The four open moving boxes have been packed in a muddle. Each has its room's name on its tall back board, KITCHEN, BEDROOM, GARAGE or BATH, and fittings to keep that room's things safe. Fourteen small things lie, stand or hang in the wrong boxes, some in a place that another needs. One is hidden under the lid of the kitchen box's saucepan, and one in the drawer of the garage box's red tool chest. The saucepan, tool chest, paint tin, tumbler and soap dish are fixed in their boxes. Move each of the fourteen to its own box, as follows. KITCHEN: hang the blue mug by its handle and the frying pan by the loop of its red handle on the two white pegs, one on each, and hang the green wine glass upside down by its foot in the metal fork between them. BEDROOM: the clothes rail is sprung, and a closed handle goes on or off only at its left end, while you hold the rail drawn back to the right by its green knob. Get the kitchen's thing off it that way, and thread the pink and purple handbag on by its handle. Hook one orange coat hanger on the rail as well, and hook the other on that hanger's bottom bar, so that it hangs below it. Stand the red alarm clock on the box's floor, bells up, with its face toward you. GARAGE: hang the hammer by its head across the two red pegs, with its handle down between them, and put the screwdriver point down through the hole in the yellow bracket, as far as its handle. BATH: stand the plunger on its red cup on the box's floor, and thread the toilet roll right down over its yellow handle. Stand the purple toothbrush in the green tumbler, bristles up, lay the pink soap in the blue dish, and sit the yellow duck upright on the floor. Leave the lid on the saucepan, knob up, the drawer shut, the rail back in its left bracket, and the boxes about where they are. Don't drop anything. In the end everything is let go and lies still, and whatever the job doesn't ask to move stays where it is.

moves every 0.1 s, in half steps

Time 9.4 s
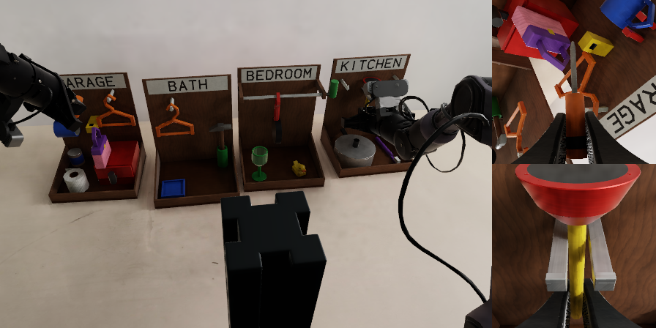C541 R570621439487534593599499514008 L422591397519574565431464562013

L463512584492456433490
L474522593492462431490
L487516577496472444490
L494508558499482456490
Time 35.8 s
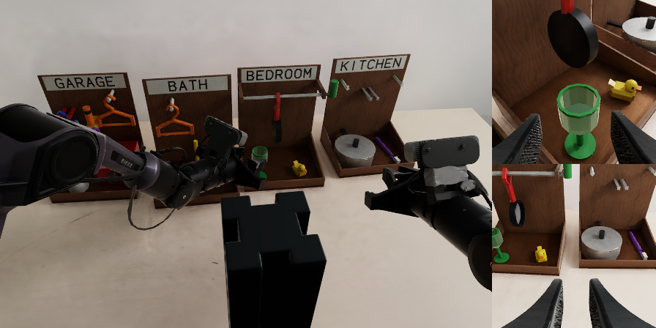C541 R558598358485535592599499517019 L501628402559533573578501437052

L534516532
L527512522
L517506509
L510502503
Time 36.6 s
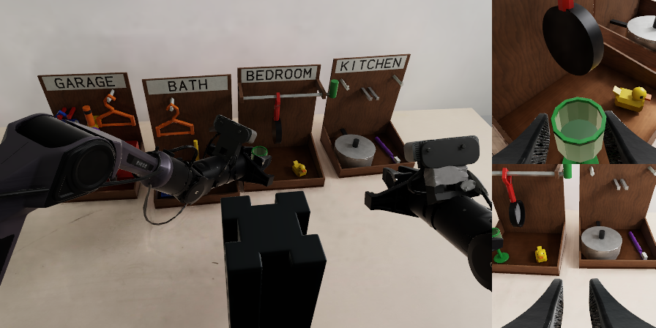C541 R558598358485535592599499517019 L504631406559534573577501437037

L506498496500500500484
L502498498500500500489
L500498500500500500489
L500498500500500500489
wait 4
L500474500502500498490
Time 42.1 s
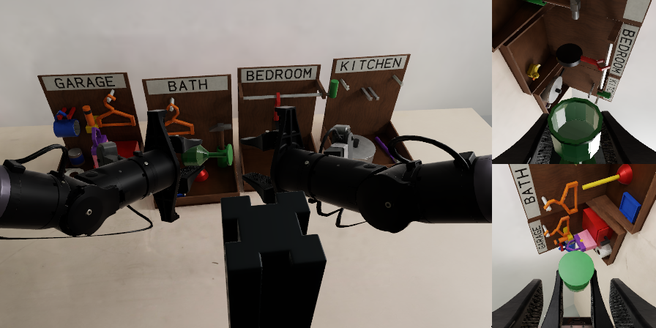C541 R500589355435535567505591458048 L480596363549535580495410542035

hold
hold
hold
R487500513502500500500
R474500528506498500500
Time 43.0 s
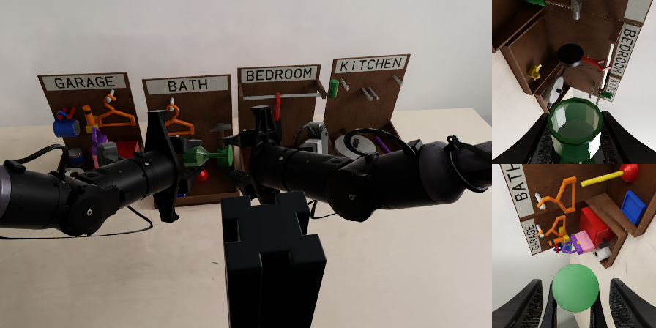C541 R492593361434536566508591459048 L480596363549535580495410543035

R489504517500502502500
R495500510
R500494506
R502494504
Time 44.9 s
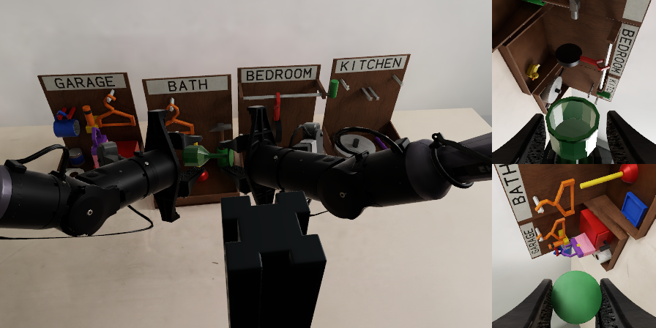C541 R491594362434536566507590458033 L481596364549534580494409542046

hold
L498504498
L500504498
L500504498
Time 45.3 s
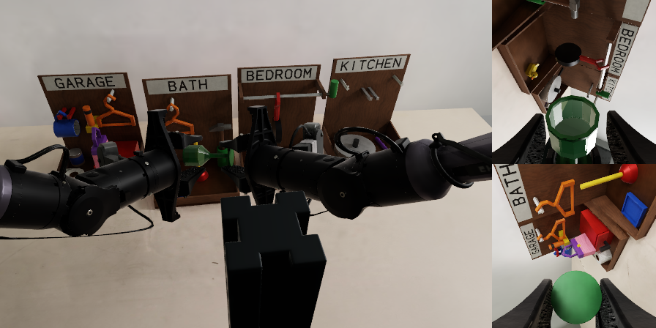C541 R491594363434536566507590457033 L481596364549534580494410542046

L500504498
L495504492500500504500
L491506485498500506500
L478498467498500506500
L469490450
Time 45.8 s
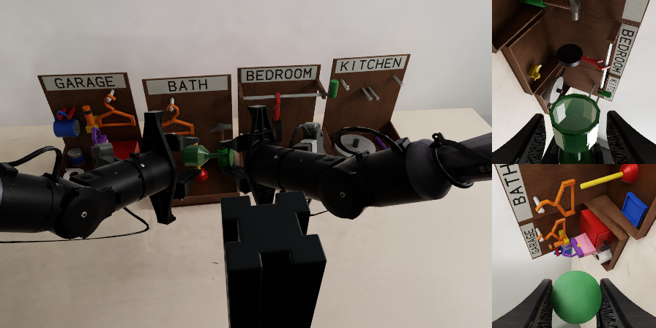C541 R491594362434536566507590458033 L479595361549535580496409542046

L447488447503500512500
L431492451509500523500
L420504465519504543500
L415512475528506558500
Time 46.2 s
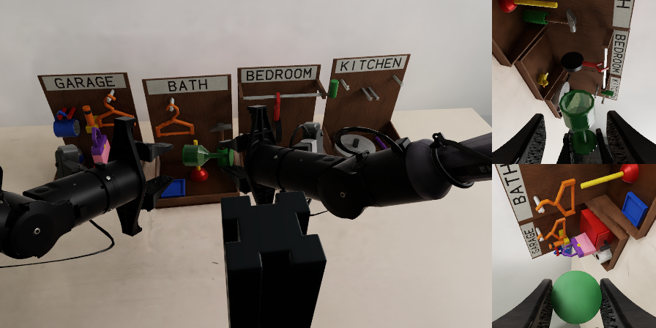C541 R491594362434536566507590458033 L468593354544535582509407535046

L413516480532508568500
L411516482533508572500
R517508511503502488490 L413516484531506574500
R537514524506502476490 L413518482529506576500
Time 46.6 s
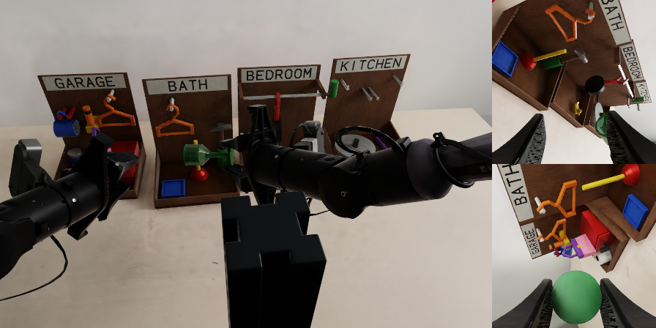C541 R492594363435536567510591460033 L452596352533535587546413518046

R571522551513504455490 L413516484525504578500
R598530570516504439490 L411514484523502576500
R615534583517502429490 L413514484519502577500
R623534588513500425490 L413516484517500579500
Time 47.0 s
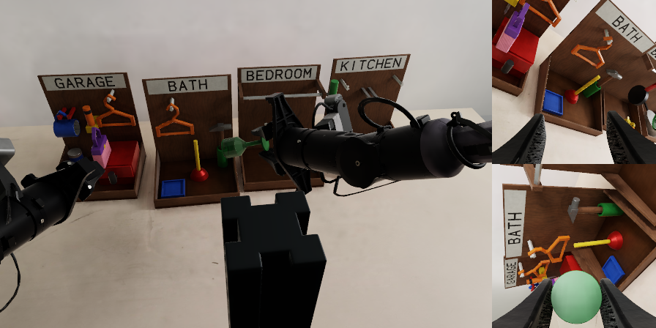C541 R508595376450546573537588470033 L436598351519534592578438507046

R625536590509494422490 L413516484513498581500
R625542588503490420490 L413516484509498581500
R625546586499486422490 L413512484505496578500
R625546586495482424490 L415512485501496576500
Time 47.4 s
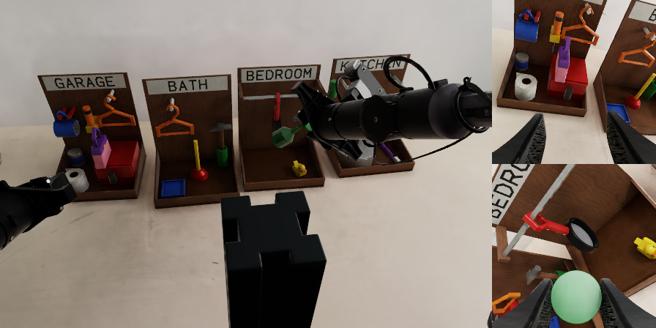C541 R529598393469559575571566477033 L420600349502534594597477506046

R625544588493476427490 L435510486498496560500
R625542586488472431490 L455510489497498542500
R621540584486468437490 L478508493496500524500
R619540584486464439490 L490506493497500510500
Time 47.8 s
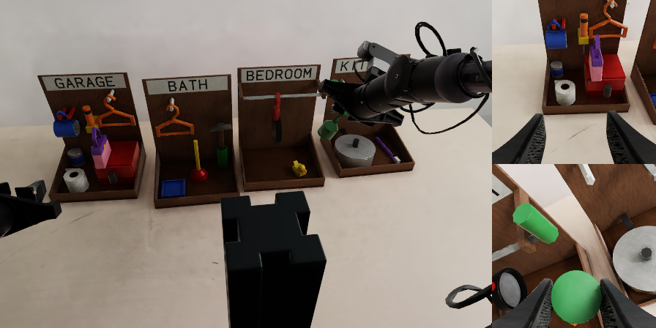C541 R551601409484569570594533489033 L412600348493534594600500507046

R619540584486458439490 L498504496
R615540581486456443490 L498504496
R594532566489464455490 L498504496
R571524551494474468490 L498504496
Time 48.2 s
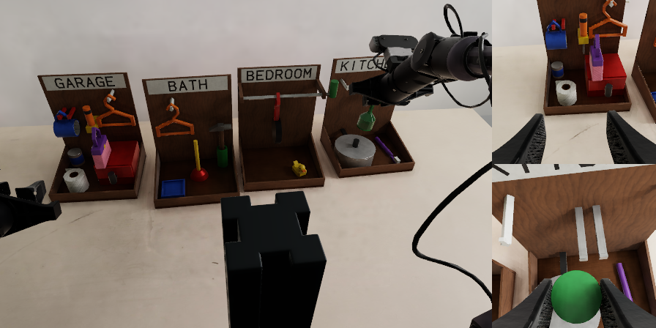C541 R570604424492575566600503509033 L412600348493534594600501507046

R535520524495486484490 L500504496
R510520507494492494490 L500504496
R496520496492496499490
R495520492492498503490
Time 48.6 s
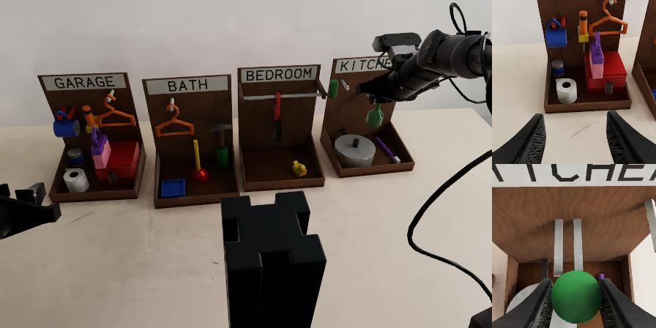C541 R573604427493575566599497514033 L412601348493535594600502507046

R495518492492498503490
R494518494492498503490
R494514494494500504490
R496508496
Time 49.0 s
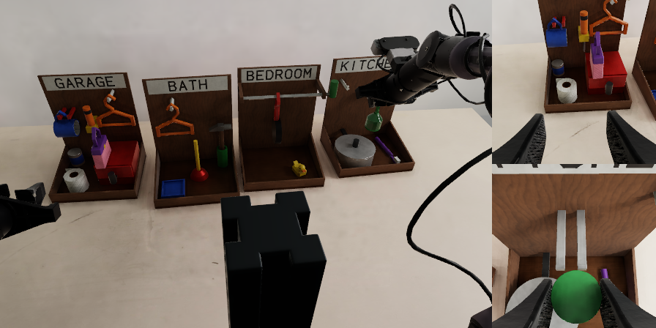C541 R573606426492577564599498515033 L412601348493535594600501507046

R498504498
hold
hold
hold
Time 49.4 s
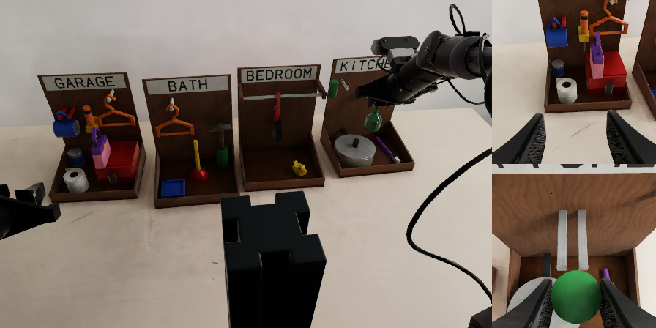C541 R573606426492577564599499514033 L412601348493535594600501507046

hold
R494502506 L494500524496498498515
R489504511 L491500548492496495515
R489502517 L480506587486496495508
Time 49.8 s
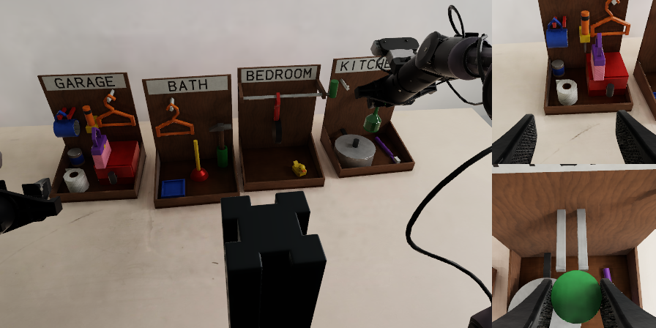C541 R573607427492577563599500513033 L411601351492537593600500508060

R489496521 L473516614480496495500
R491494515 L468524628480498495500
R491496509 L468530632482502497500
R494496504 L467530634488504499500
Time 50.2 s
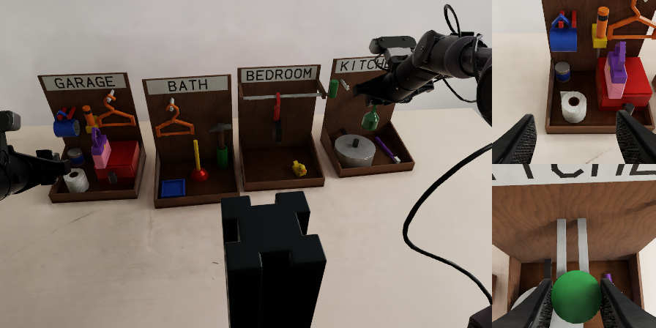C541 R572607429491577563599500513033 L406605372492548588600498510060

R494496504 L467530634490504499500
R494494504 L470530630494504500500
R494494504 L468530628
R496496502 L476524599498504502500
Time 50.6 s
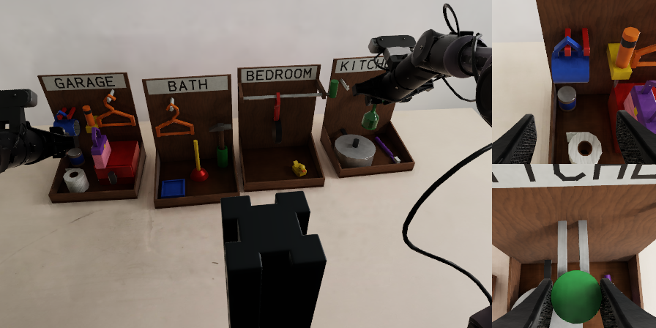C541 R572607429492577563599500513033 L400610393494551586600498508060

R496498502 L484518569498506504500
L492510536498504504500
L495506518
L497504508
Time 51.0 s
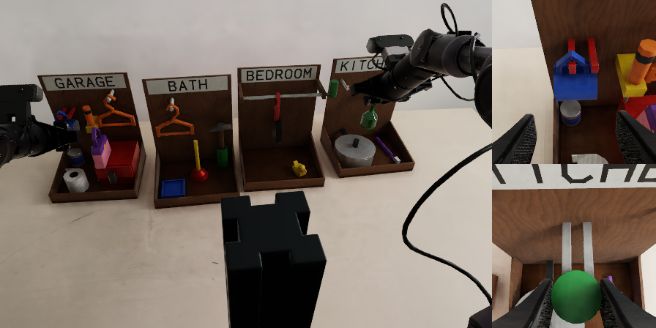C541 R571607429492577563599499514033 L399612398494551586600500507060

L499502508
L499502508
L500502506
L500502504
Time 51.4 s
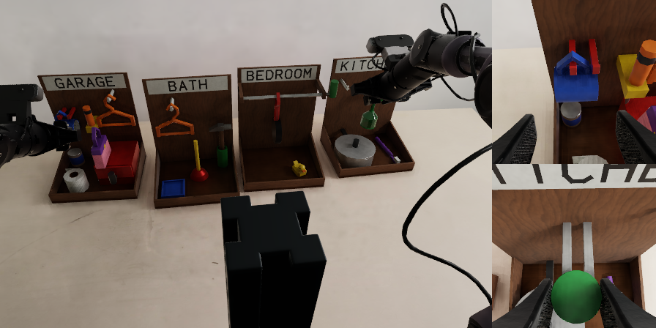C541 R571607429492577563599499514033 L399612399494552586600500507060

hold
hold
hold
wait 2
R500500506 L509506521504502498500
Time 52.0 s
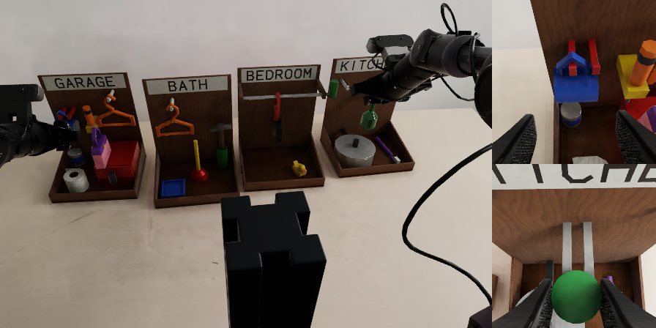C541 R571607429492577564599499514033 L399613399494552585600500506060

R499500512 L520514539506502498500
R499498522 L513522551506502498500
R496498526 L509518551506502500500
R497500522 L503512540
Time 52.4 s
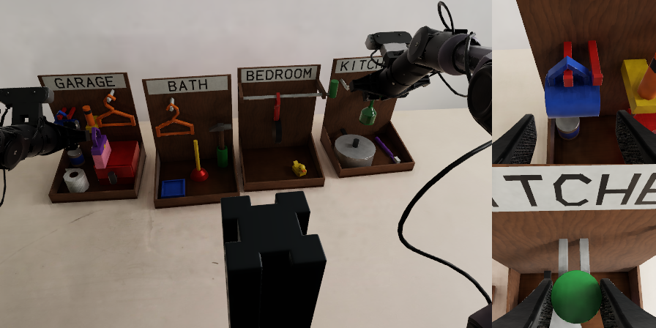C541 R571606433492576564599499514033 L399618406495552585600499507060

R497500522 L502506530
R497500522 L502502524
R497500516 L505498518
R499502508 L503496512
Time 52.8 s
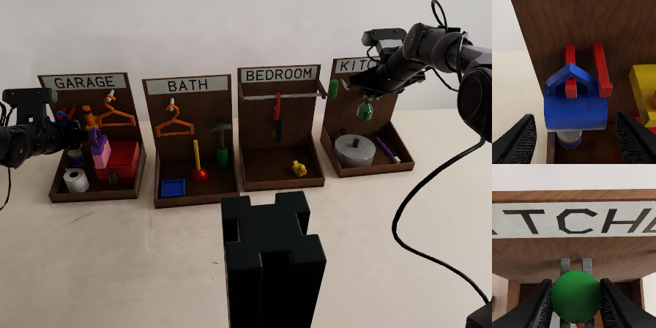C541 R570606437492576564599499514033 L398620409494552585600499507060

L502494504502500500500
R500506498 L502494504
R500510498 L502492504
R500510498 L502494502502500500472
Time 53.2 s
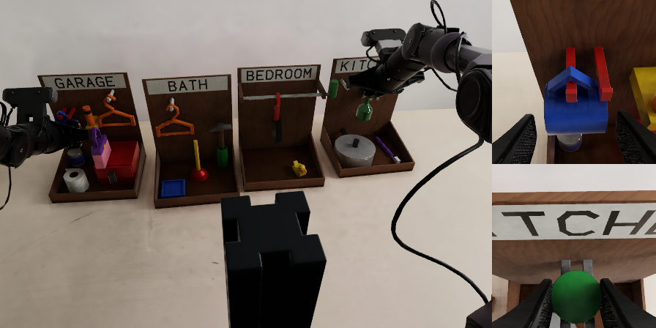C541 R570607437492577564599499514033 L398619409494551586600499507054

R500508498 L502496500502500500472
R500506498 L502496500502500500484
R500506496 L502496500502500500491
R500506498 L502496500502500500491
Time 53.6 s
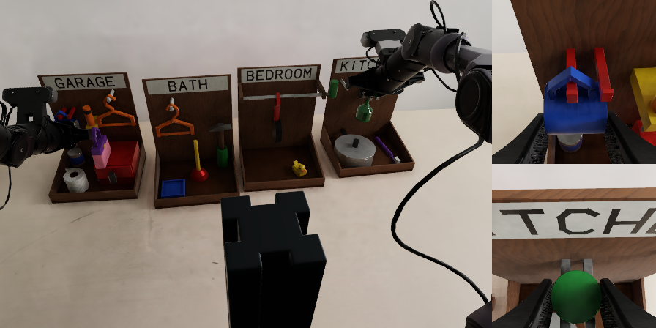C541 R570607437492577563599499514033 L398619409494551586600499507042

R500506498 L502498500502500500491
hold
hold
hold
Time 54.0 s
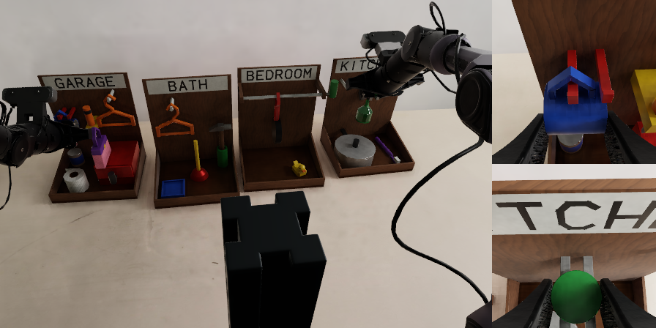C541 R570608437492577563599499514033 L398619409494551586600499508042

hold
L502494500
L502488500
L502484500
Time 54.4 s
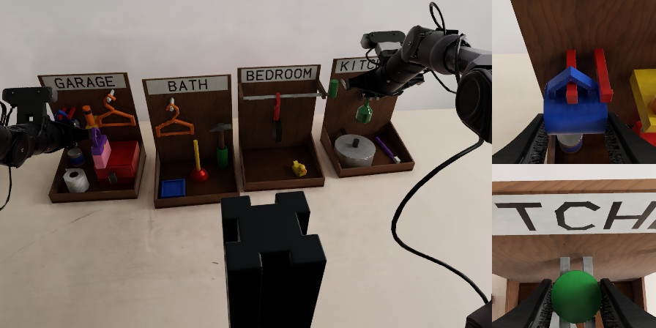C541 R570608437492577563599499514033 L398619409494551586600499508042

L502484500
L500486500
L500490500
L498492500
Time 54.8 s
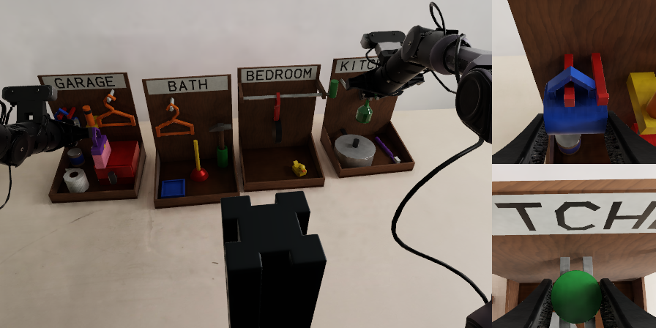C541 R570608437492577563599499514033 L399618410494550586600499507042

L498492500
L498492500
L498492500
L498494502
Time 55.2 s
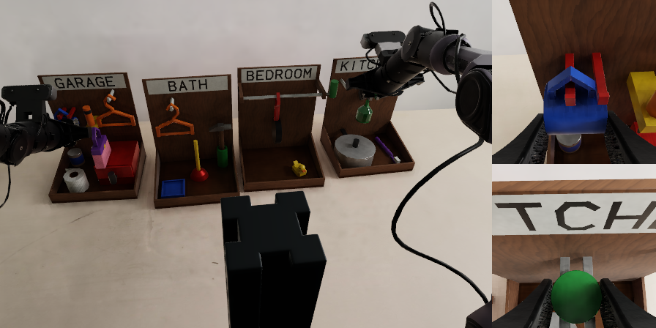C541 R570608437492577563599499514033 L399618409494551586600499507042

L500494502
L500496502
hold
hold
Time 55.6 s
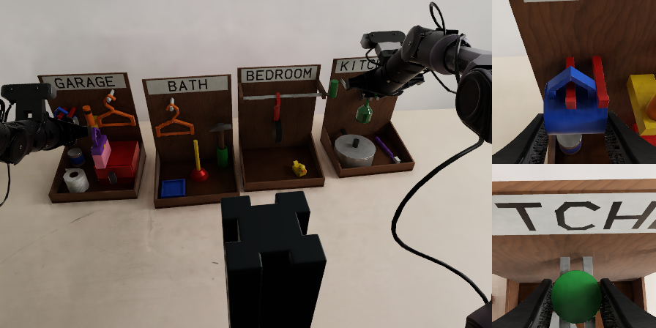C541 R570608437492577563599499514033 L398617409494551586600500507042

hold
hold
R500500498500498502519 L497504490
R500500498500498502519 L491508479500498498490
R500500500500500500513 L495510456500500500490
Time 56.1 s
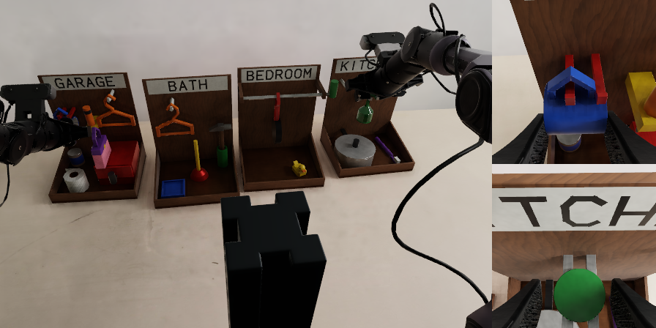C541 R570608436491577563599499515050 L399617408494551586600499507042

R504496500 L500512438
R509490489498500500500 L516502413501508508490
R512482477496498498500 L529494398501514516490
R508464464498498498500 L557482393504530530490
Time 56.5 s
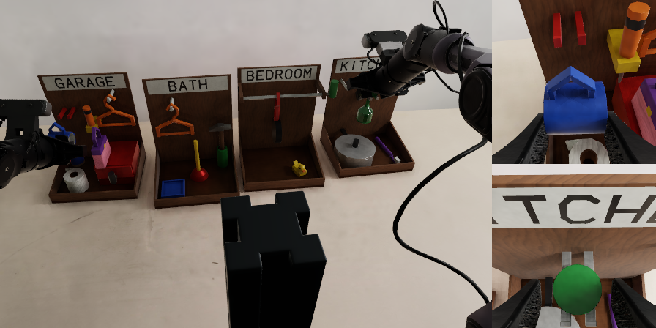C541 R570606435491577563599499515051 L402617393496552586600505501042

R505450458500498498500 L581474399507542541490
R486448441505490488500 L607470419513554545490
R469454428507484480500 L624470434515562547490
R439472416514468465506 L630470446519564547490
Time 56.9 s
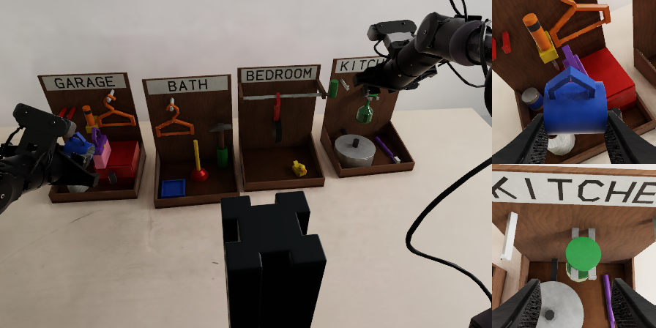C541 R569598424492576564598493519052 L418611381510547588592529474042

R413482412521456453506 L631472450521566547490
R399488411527446448500 L631466458527564546490
R399490413531442450500 L631458464531564544490
R401486418535440454500 L631460462536562540490
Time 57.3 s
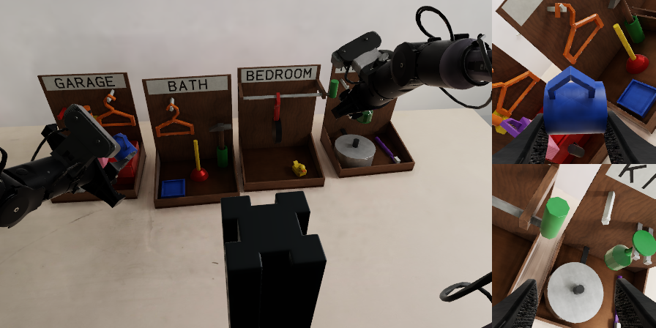C541 R552596408491569572583465544056 L440603376532539586566556450042

R403486418537438458500 L631466458536562540490
R401484418538436462500 L631470454538562538490
R399484417540436466500 L631470454540562537490
R397484415542434473500 L631478456540560535490
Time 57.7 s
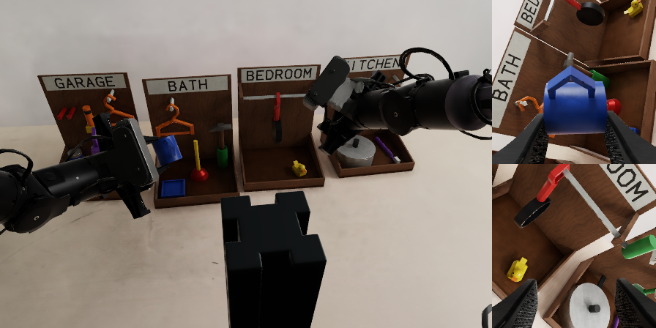C541 R537595394477557579554440559056 L462597371554532578531578446042

R395484413542432477500 L629484458540558535490
R392490409539430480500 L602486468532544526490
R392494407537430482500 L576490475523532517490
R390494405537428488500 L541496487513518509490
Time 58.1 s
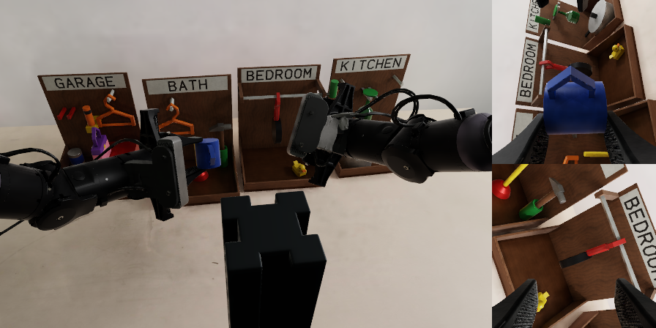C541 R521594379453544576524423559056 L479592366568528568507590457042

R390494403537428490500 L520502495506508502490
R388484403536426494500 L508508499
R388474407538426498500 L504508500
R409478422528440502500 L504508502
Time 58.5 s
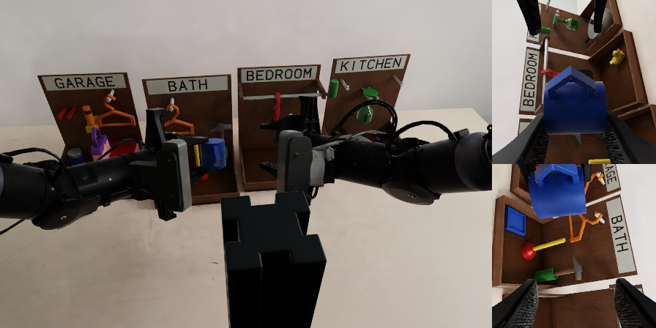C541 R504590365426531560500411546056 L480592365569527567504591459042

R430492435516454503500 L502508502
R460506463506474500500 L502506502
R479510481500486500500
R490512493
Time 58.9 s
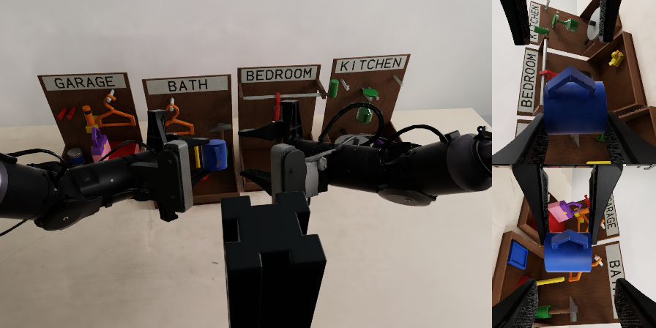C541 R498589359417526550495409540056 L481593365569527567505591458042

R494512496
R494510498
R496510498
R496508498
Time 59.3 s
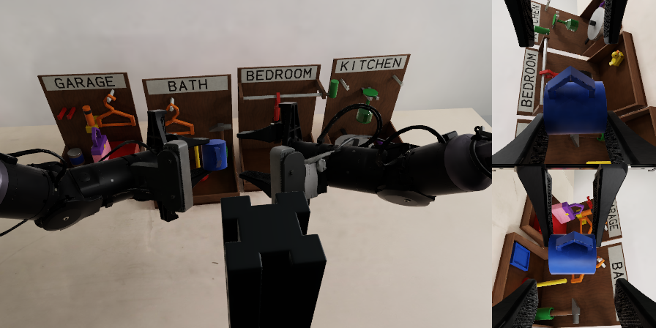C541 R497590359417527549494409541056 L481593365569527567505591458042

R496504498
hold
hold
hold
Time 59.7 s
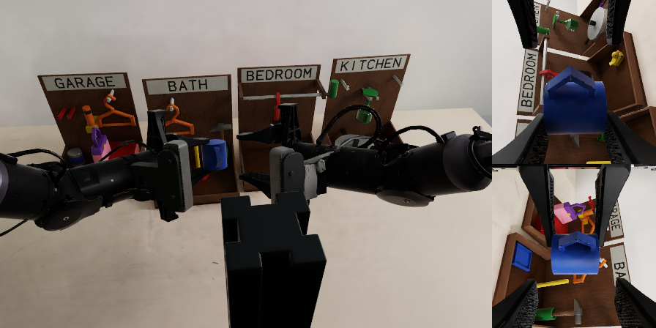C541 R497590359417527549494409541056 L481593365569527567505591458042

hold
R485498517502504500500
R472498532506508500500
R459500541506508502500
R455504545504508502500
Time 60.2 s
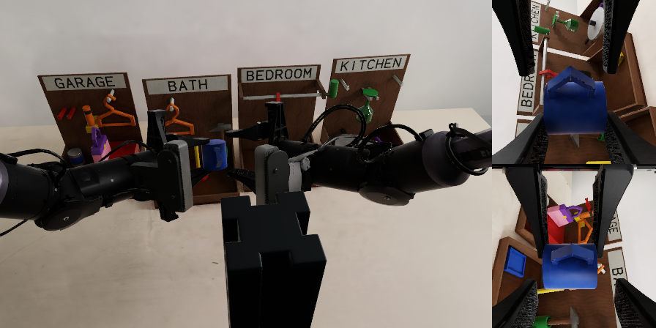C541 R491591362417526550496408540056 L481593365569527567505591458042

R464512534502504498500
R473516522
R487512511
R496508506500502498500
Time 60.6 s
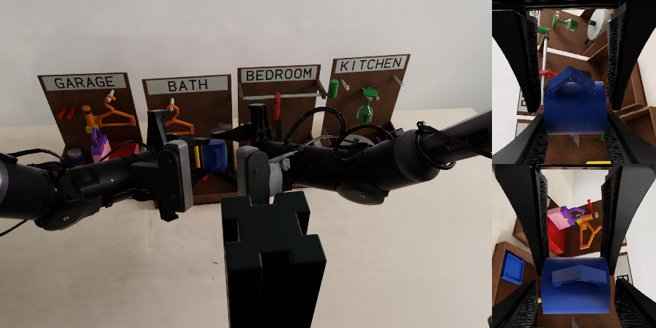C541 R487593364417526549495408540056 L481593365569527567505591458042

R502502506
R502500506
R502498506500502498474
R502498506500502498474
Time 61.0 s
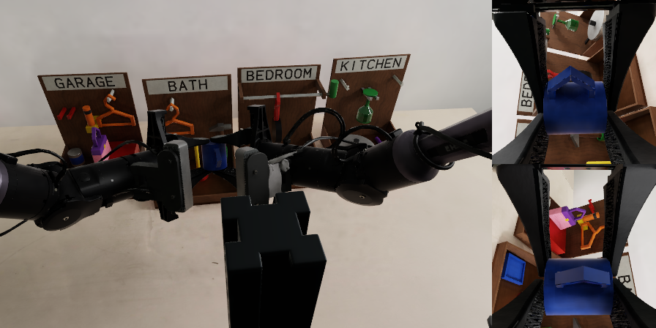C541 R486593364417526549495408540043 L481593365569527567505591458042

R502498506500502500486
R502498504500502498490
R502498504500502498490
R502500504500502498490
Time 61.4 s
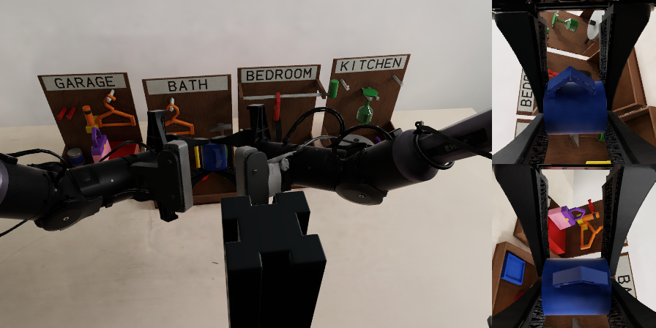C541 R486593364417526549495408540041 L480593366569527567505591458042

R502500504
R504500504
R504500502
R504500502
R504500502
hold
